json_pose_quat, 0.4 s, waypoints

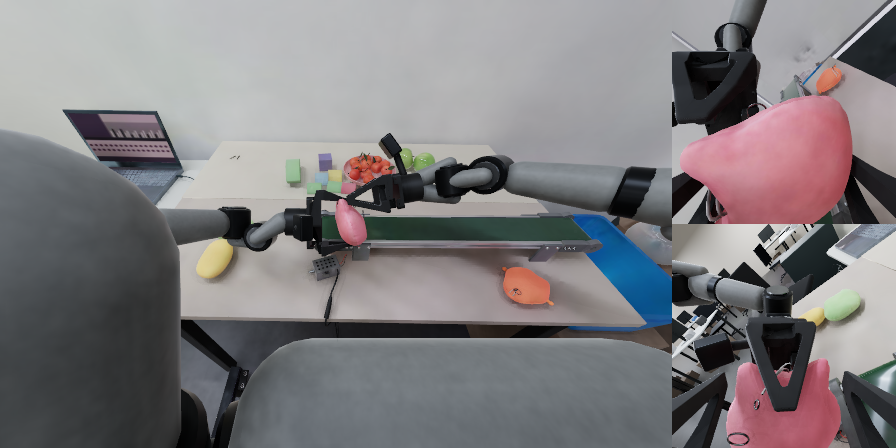R 436 24 204, -8 98 -17, 79 -4 -61, 89. L 406 24 167, 0 -100 -1, -63 1 -77, 83. Base. Camera 64 59 515, 70 0 -72, 0 -100 0
{"right": {"position": [0.436, 0.024, 0.204], "rotation": [0.590, -0.675, -0.362, -0.254], "gripper": 0.089}, "left": {"position": [0.406, 0.024, 0.167], "rotation": [0.237, 0.240, -0.668, 0.663], "gripper": 0.083}, "base": [0.000, 0.000, 0.000]}

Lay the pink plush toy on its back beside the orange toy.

{"right": {"position": [0.433, 0.041, 0.202], "gripper": 0.085}, "left": {"position": [0.406, 0.024, 0.168], "rotation": [0.236, 0.237, -0.669, 0.663], "gripper": 0.077}, "base": [-0.001, 0.000, 0.001]}
